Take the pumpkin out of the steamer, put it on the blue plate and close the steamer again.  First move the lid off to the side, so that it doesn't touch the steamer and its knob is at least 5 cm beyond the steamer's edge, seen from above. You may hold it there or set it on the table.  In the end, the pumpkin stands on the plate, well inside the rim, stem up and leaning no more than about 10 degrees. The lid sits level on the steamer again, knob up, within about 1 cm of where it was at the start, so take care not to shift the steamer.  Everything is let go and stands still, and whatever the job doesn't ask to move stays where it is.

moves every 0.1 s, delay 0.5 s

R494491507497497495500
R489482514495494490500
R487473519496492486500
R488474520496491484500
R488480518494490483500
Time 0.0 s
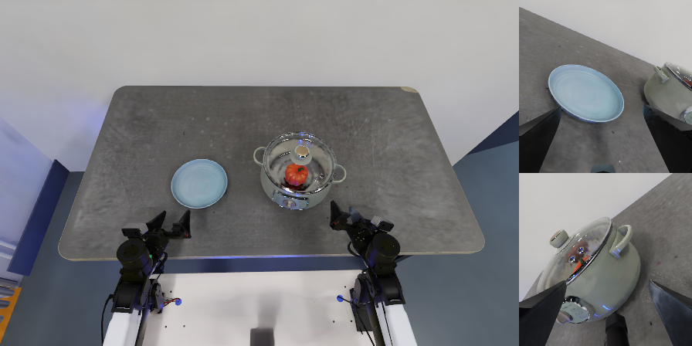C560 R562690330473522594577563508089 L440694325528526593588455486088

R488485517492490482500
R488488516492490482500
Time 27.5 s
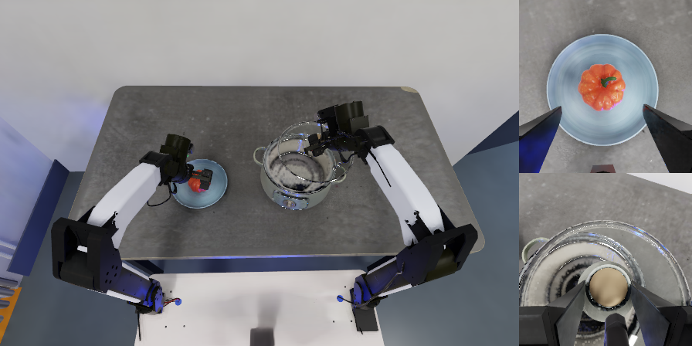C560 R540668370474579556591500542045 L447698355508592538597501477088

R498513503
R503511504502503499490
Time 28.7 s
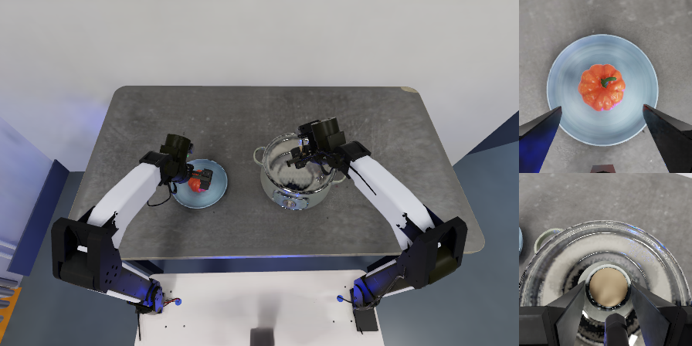C560 R533679368474579556591501542045 L447697355508592538597501477088

R503501503
R502500502
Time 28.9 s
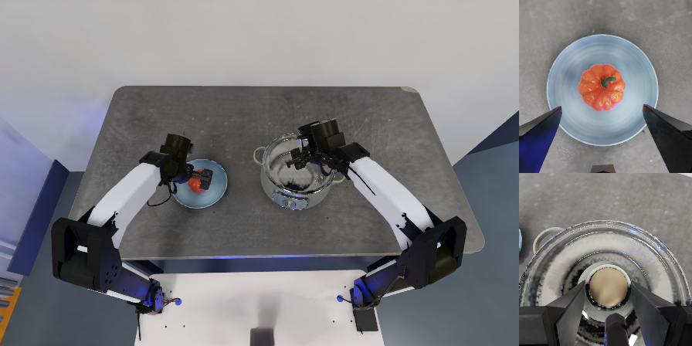C560 R533679368474579556591500542045 L447697355508592538597501477088

R502500501
hold
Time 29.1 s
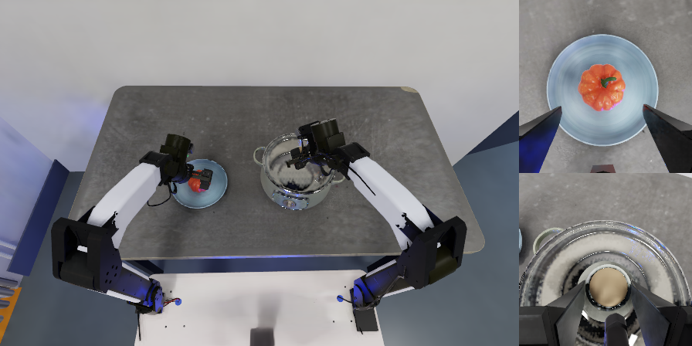C560 R533679368474579556591500542045 L447697355508592538597501477088

hold
hold
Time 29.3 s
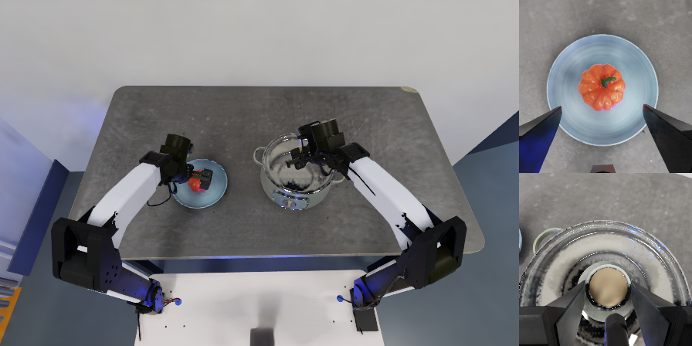C560 R533679368474578557591500541045 L447697355508592538597500477088

hold
R500500500500500500530
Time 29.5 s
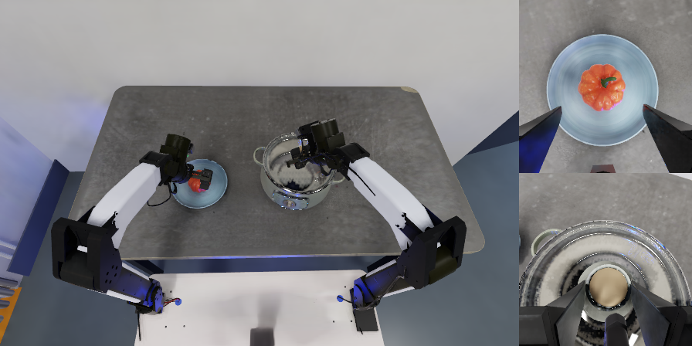C560 R533679369475578557591499541045 L447697355508592538597500477088

R500500500500500500530
R500501499499500500525
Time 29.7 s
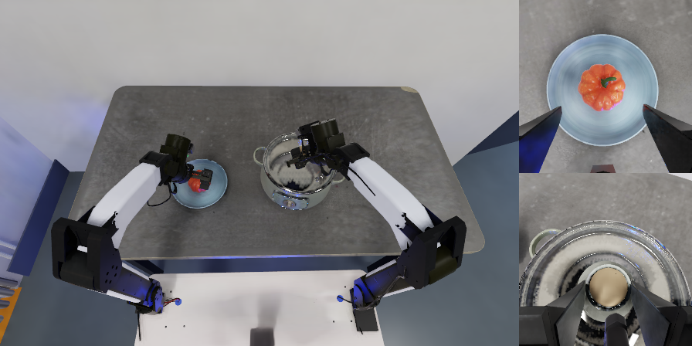C560 R534679369475578557592499540045 L447697355508592538597500477088

R502511494495500498506
R502513494495500498500
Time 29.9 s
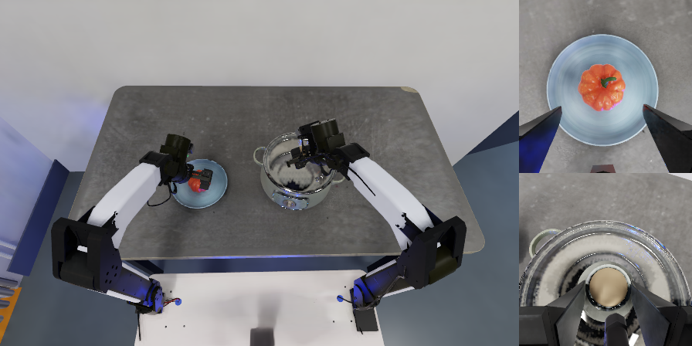C560 R534679369475578557592499540045 L447697355508592538597501477088

R501509496496500498500
R501506498
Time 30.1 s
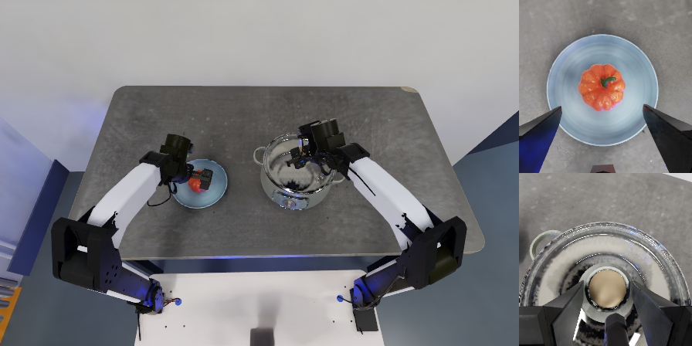C560 R533676370474575561592499540068 L447697355508592538597501477088

R502493494
R503479491
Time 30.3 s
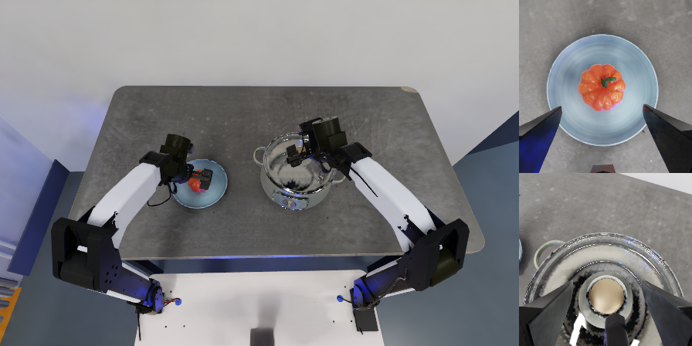C560 R533676370474576560592499540074 L447697355508592538597501477088

R505466487
R507461484
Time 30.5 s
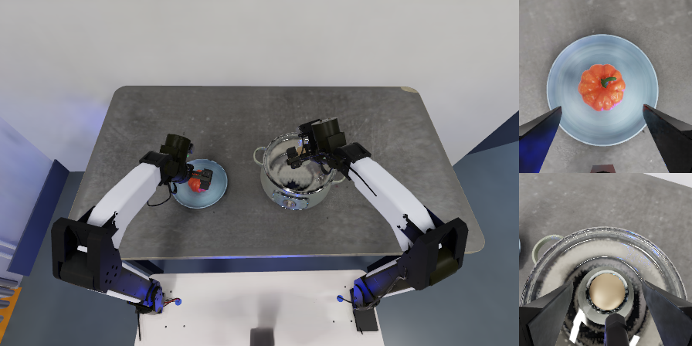C560 R533678369475577558592499540074 L447697355508592538597501477088

R508460480
R508460479
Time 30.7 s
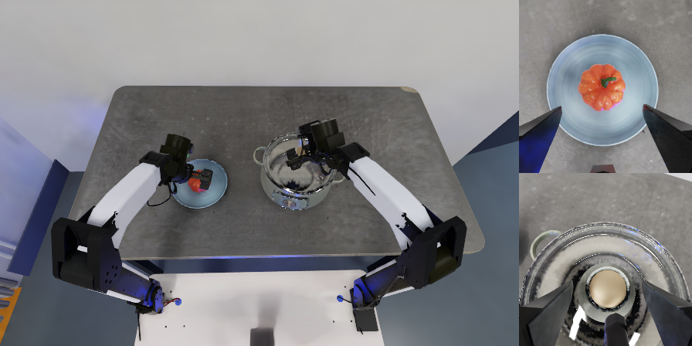C560 R534678368476578557592499540074 L447697355508592538597501477088

R505476486
R503494493
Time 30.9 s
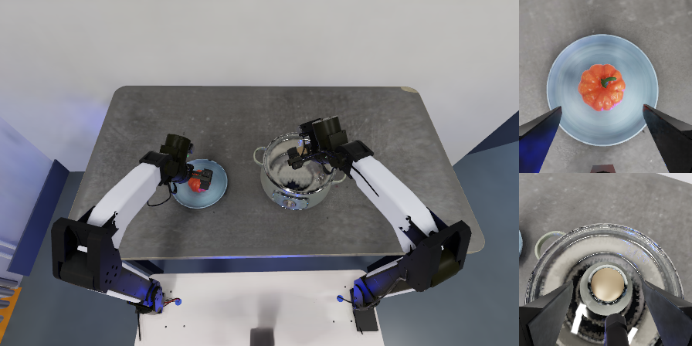C560 R534672367475578558592499540074 L447697355508592538597500477088

R501503497
R501502499
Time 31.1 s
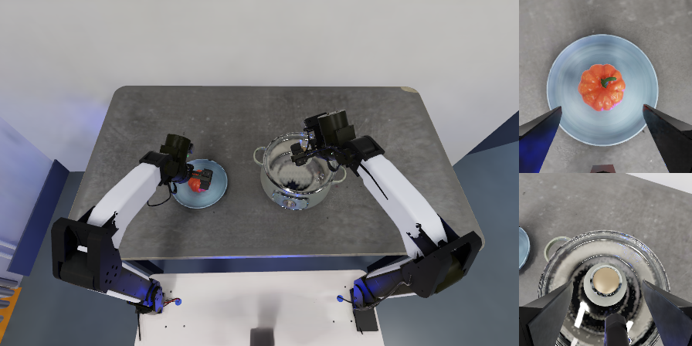C560 R536663364475577558592499540074 L447697355508592538597500477088

hold
hold
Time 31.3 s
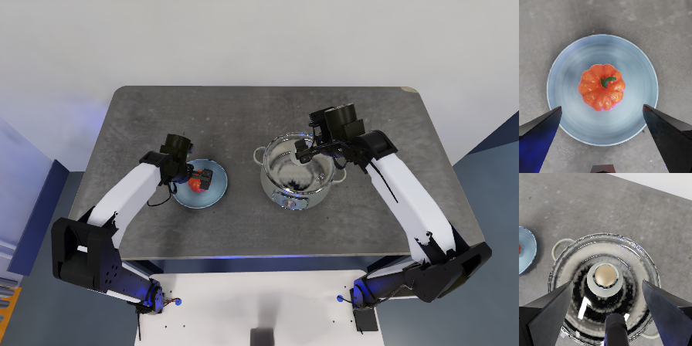C560 R537656361475577559592499540074 L447697355508592538597500477088

hold
hold
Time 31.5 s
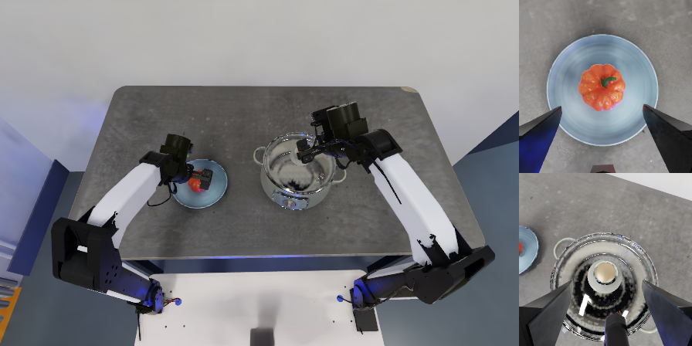C560 R537657360475578558592499540074 L447697355508592538597500477088

hold
hold
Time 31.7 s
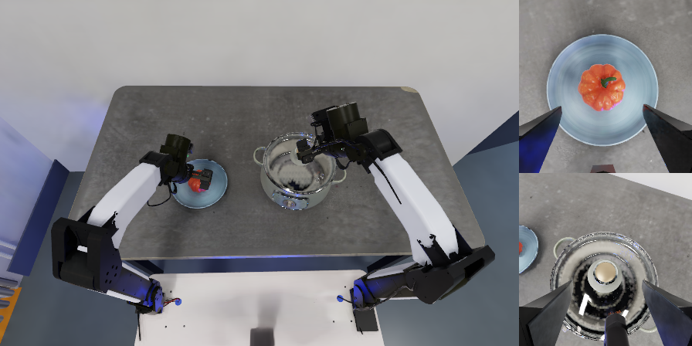C560 R537657360475578558592499540074 L447697355508592538597500477088

hold
hold
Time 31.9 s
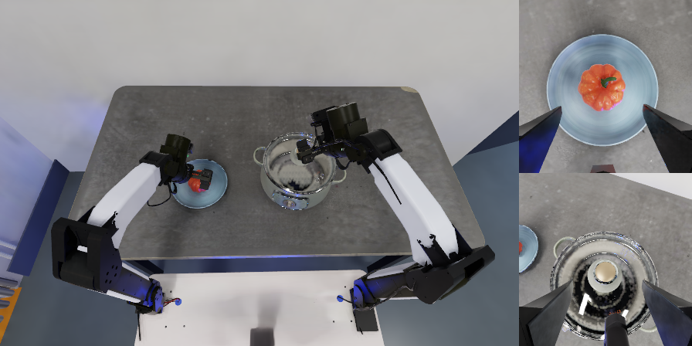C560 R537657360475578558592499540074 L447697355508592538597500477088

hold
hold
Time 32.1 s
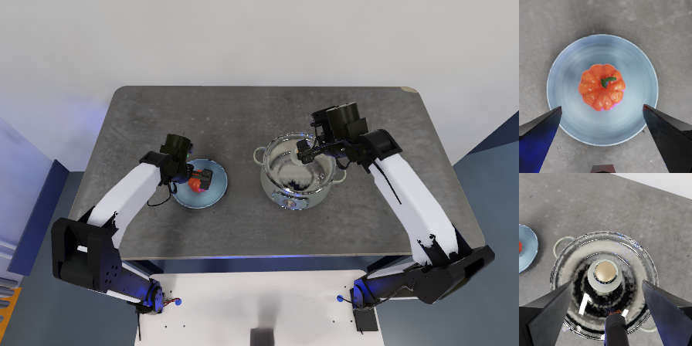C560 R537657360475578558592499540074 L447697355508592538597500477088

hold
hold
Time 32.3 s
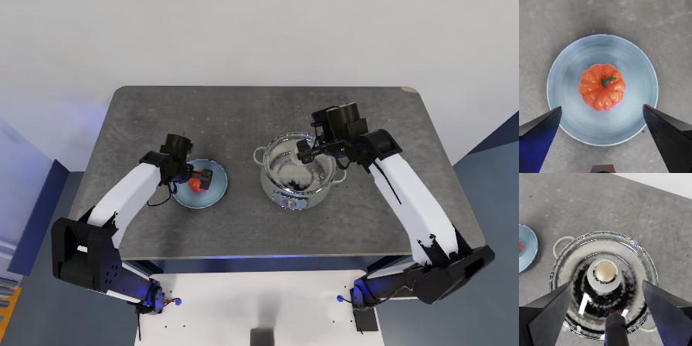C560 R537657360475578558592499540074 L447697355508592538597500477088

done
